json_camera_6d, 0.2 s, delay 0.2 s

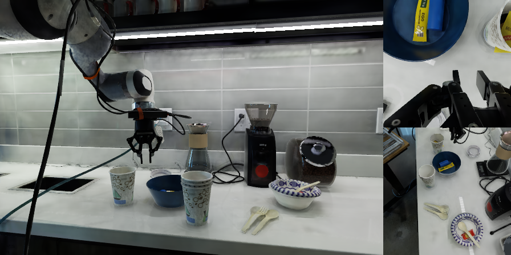R -173 124 833, 7 99 -13, -96 3 -28, 28. Camera 325, -1 -100 -9
{"arm": {"position": [-0.173, 0.124, 0.833], "rotation": [0.271, -0.141, -0.952, -0.960, 0.033, -0.278], "gripper": 0.028}}

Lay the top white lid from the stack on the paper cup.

{"arm": {"position": [-0.167, 0.152, 0.894], "rotation": [0.333, 0.089, -0.939, -0.942, 0.002, -0.334], "gripper": 0.029}}
